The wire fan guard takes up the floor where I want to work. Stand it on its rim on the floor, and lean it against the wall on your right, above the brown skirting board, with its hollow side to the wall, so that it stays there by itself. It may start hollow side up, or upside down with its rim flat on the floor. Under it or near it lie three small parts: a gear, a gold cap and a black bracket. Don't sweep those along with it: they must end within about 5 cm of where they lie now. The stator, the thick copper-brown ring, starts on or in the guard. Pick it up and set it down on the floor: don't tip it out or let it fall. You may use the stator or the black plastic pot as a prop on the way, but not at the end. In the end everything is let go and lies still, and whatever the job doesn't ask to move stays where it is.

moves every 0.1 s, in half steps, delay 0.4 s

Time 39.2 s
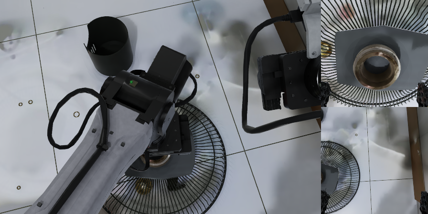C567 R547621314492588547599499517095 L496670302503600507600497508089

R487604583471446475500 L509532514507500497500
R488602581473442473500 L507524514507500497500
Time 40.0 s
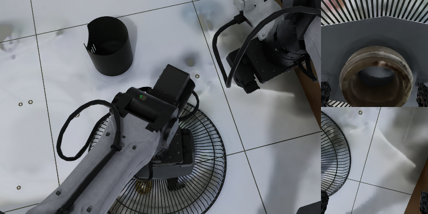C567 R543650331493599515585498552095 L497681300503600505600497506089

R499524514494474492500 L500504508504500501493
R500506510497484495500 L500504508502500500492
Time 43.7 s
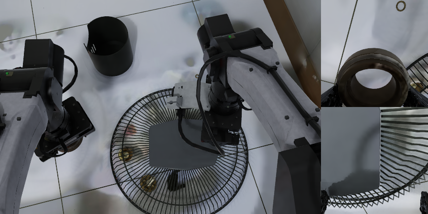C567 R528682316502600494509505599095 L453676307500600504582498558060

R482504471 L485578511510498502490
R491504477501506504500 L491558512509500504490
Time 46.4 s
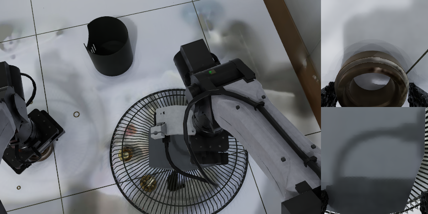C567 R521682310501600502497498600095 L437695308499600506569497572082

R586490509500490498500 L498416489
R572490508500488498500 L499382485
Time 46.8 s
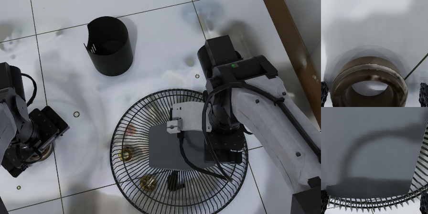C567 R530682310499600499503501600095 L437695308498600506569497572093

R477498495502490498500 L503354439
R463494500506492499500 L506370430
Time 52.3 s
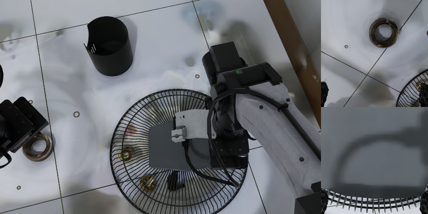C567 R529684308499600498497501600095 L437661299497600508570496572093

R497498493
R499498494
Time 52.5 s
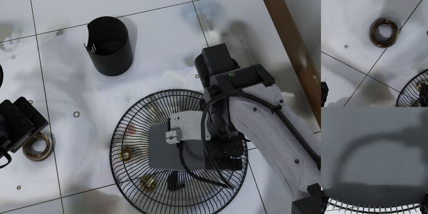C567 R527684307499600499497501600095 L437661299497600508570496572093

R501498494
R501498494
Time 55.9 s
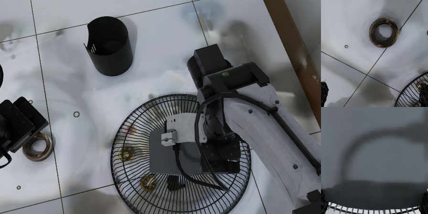C567 R526679304503600496499504600093 L437661299497600508570496572093

R532392540543532483490
R537410555546538480490
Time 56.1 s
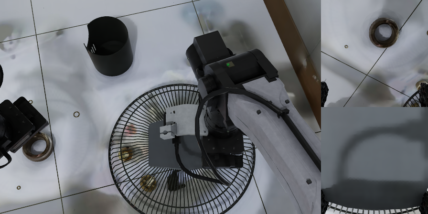C567 R526668305504600501499499600093 L437661299497600508570496572093

R540426568548544480490
R540432579550548478490
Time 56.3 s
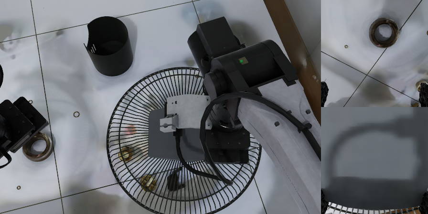C567 R527657306505599509502491600093 L437661299497600508570496572093

R540442585552550479490
R539450589552552479490
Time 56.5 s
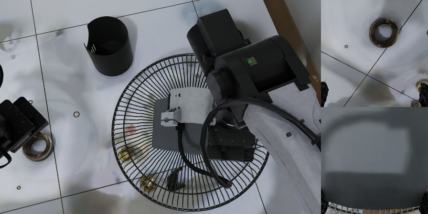C567 R529650307511598515508484598093 L437661299497600508570496572093

R541464591550552477490
R541468591549554474490
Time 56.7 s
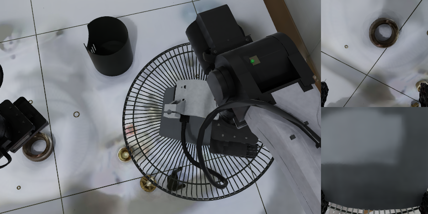C567 R533647309519596521515476596093 L437661299497600508570496572093

R541468591553554475490
R541466591557554474490
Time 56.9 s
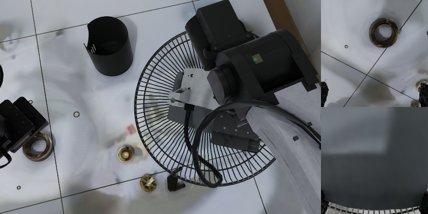C567 R536644312528592526523467592093 L437661299497600508570496572093

R544468588558554472490
R544468586560554470490
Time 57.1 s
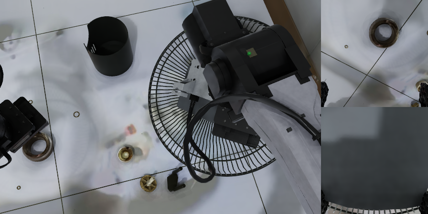C567 R539644314537589527530461587093 L437661299497600508570496572093

R547472582561552467490
R551474575562552463490
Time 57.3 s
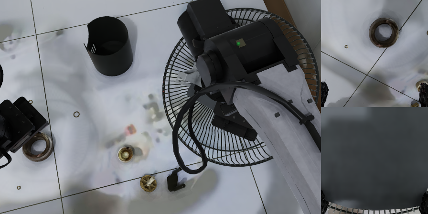C567 R542644317547584527536454581093 L437661299497600508570496572093

R552476569563550459490
R555478566563548457490
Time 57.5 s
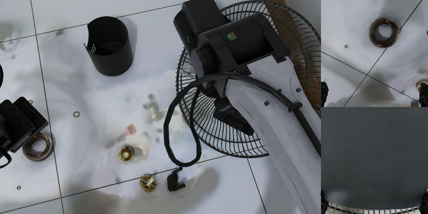C567 R545644320555579526541447574093 L437661299497600508570496572093

R559486556562542452490
R563492549560540450490
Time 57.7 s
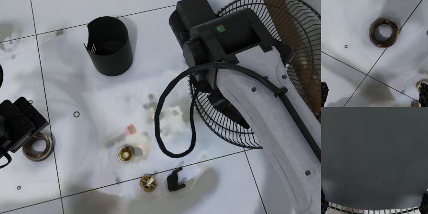C567 R548645322564573525544439565093 L437661299497600508570496572093

R555504539550528458490
R544520531539518466490
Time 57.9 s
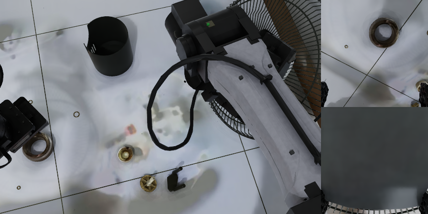C567 R550647325572565524545430556093 L437661299497600508570496572093

R533522528530510474490
R522518538529504480490
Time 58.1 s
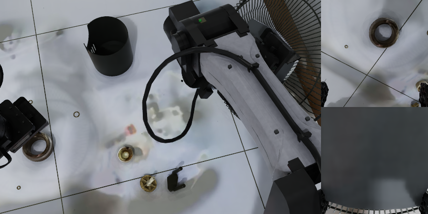C567 R553648327579557522544422544093 L437661299497600508570496572093

R519508543528502484490
R516508538526502485490
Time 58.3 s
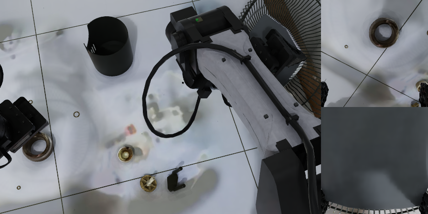C567 R556650328585549519540416536093 L437661299497600508570496572093

R515508534521502488490
R513508532519504490490
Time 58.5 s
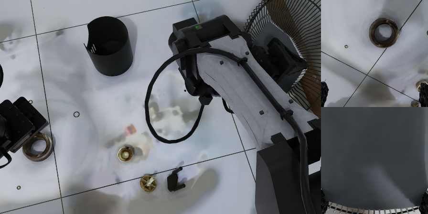C567 R558653327587546518538414535093 L437661299497600508570496572093

R514506530517504489490
R512506529516504491490
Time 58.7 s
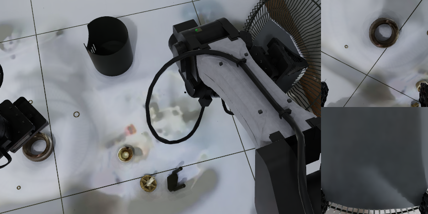C567 R558653328588544520536413532093 L437661299497600508570496572093

R512506529516504491490
R512506529516504491490
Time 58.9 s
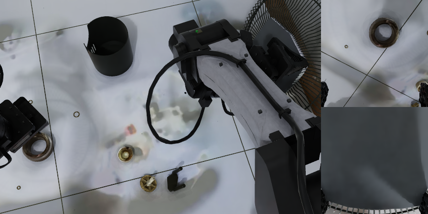C567 R558654328588543521536412531093 L437661299497600508570496572093

R512506529516504491490
R512506529516504491490
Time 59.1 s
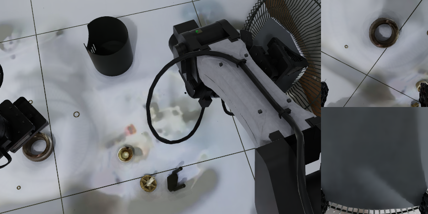C567 R558654328588543521536412530093 L437661299497600508570496572093

R510506527514502493490
R506504520510500494490
R501504513
R499502506
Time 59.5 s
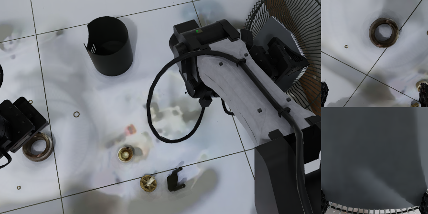C567 R559654329589541521535411528093 L437661299497600508570496572093

R499502504
hold
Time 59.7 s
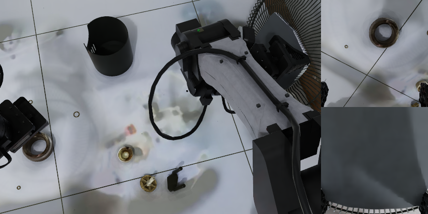C567 R560654330590539522533409525093 L437661299497600508570496572093

hold
R498504502500500500514
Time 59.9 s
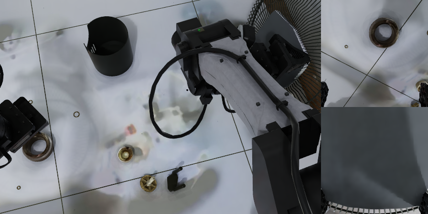C567 R560654331590538522533409524093 L437661299497600508570496572093

R498506502
R498506502
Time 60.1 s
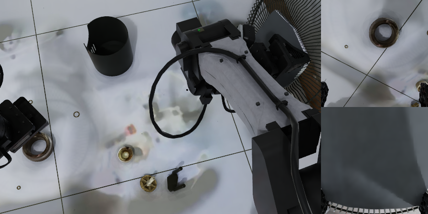C567 R560654331590538522533408523093 L437661299497600508570496572093

R498504500
R488498489
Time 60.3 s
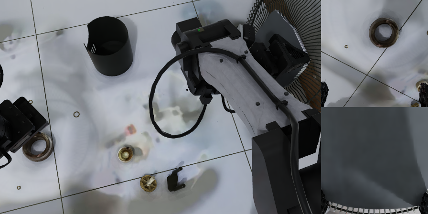C567 R560654331590538522533408523093 L437661299497600508570496572093

R478492481
R458480470496496501500
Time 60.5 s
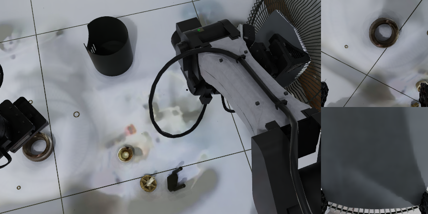C567 R560654332590537523533408522094 L437661299497600508570496572093

R441470460494490501500
R424462464497482503500
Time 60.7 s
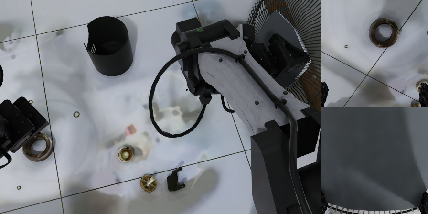C567 R560655332590537523533408522094 L437661299497600508570496572093

R421458470501478506500
R434458473503480507500
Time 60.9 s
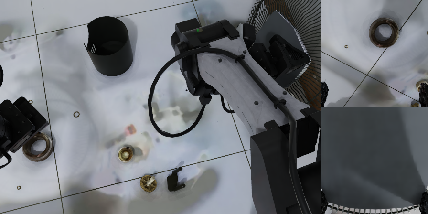C567 R559654331590537523533408519094 L437661299497600508570496572093

R450456476504484509500
R474458478502492509500
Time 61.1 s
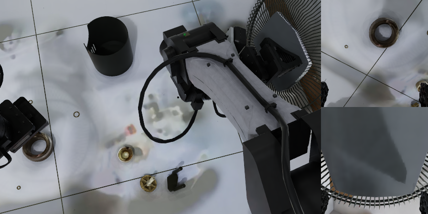C567 R554653329589536526532407520094 L437661299497600508570496572093

R490462481500496508500
R496468483499498506500
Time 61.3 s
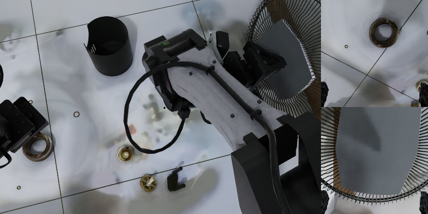C567 R547653328588536532530407522094 L437661299497600508570496572093

R498470483497498505500
R498470483497498505500
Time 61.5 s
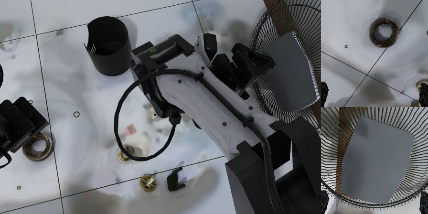C567 R544652328586536537530407522094 L437661299497600508570496572093

R498470483497498505500
R498470483497498505500
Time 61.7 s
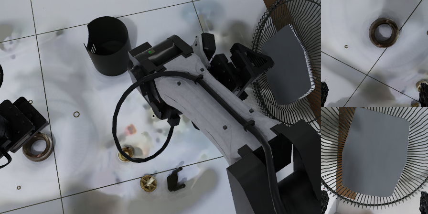C567 R543651328585536537530407521094 L437661299497600508570496572093

R498470483497498505500
R497474485497500505500
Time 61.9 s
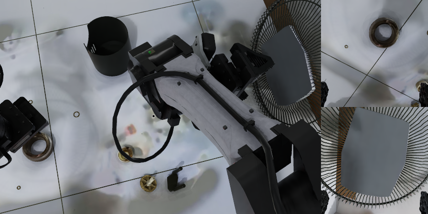C567 R543651328585536537530407521094 L437661299497600508570496572093

R496486489495500505500
R498500491493500503500
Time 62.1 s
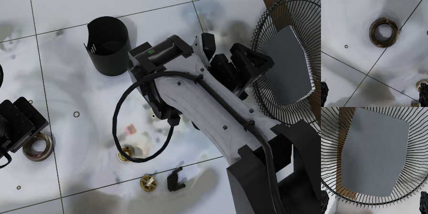C567 R543651328585536537530407521094 L437661299497600508570496572093

R497508493494500501500
R497508495
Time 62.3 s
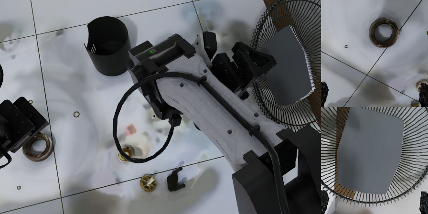C567 R543648327585536538531407520094 L437661299497600508570496572093

R497508495
R497508495
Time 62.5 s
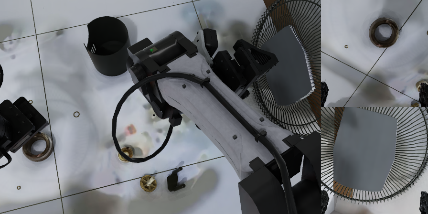C567 R543646327585537538532407520094 L437661299497600508570496572093

R499510496
R499508496
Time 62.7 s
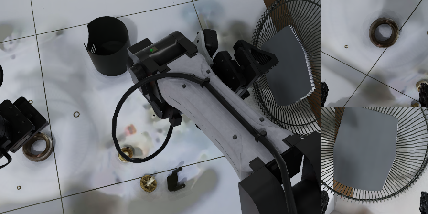C567 R543646326585537538532407520094 L437661299497600508570496572093

R499510496
R499508496
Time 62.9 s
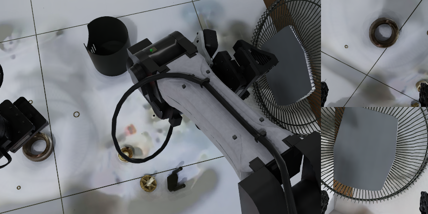C567 R543646326585537538531407521094 L437661299497600508570496572093

R499510496
R499510496
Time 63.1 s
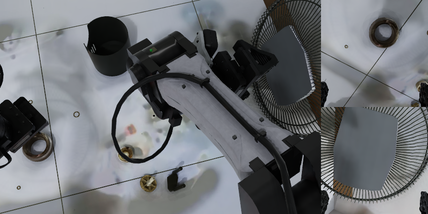C567 R543646326585537538531407521094 L437661299497600508570496572093

R499508496
R499508496
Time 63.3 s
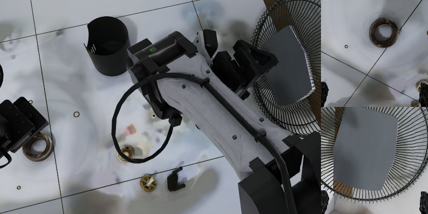C567 R543646326585537538531407521094 L437661299497600508570496572093

R499508496
R499510496
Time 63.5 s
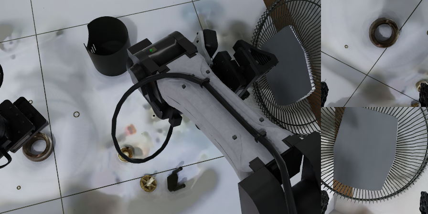C567 R543646326585537538531407521094 L437661299497600508570496572093

R499508496
R499508496
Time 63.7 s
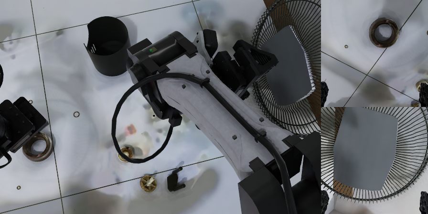C567 R543646326585537538531407521094 L437661299497600508570496572093

R499508496
R499508496
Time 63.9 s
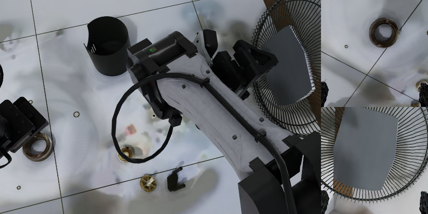C567 R543646326585537538531407521094 L437661299497600508570496572093

R499508496
done
